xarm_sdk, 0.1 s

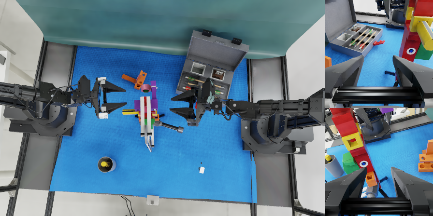R 37 -53 224, 3 98 -21, 97 -8 -22, 37. L 51 136 215, 17 -97 -15, -98 -18 5, 44. Camera -195 -21 1047, 25 1 -97, 8 -100 1
right.set_servo_cartesian([36.5, -53.4, 223.6, -133.9, -72.6, 40.7])
right.set_gripper_position(469)
left.set_servo_cartesian([51.3, 135.7, 215.3, 163.3, -81.0, -63.2])
left.set_gripper_position(562)

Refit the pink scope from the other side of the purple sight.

right.set_servo_cartesian([60.2, -32.2, 273.1, -111.2, -82.2, 23.8])
right.set_gripper_position(457)
left.set_servo_cartesian([69.1, 120.6, 262.1, 179.4, -81.8, -78.9])
left.set_gripper_position(455)
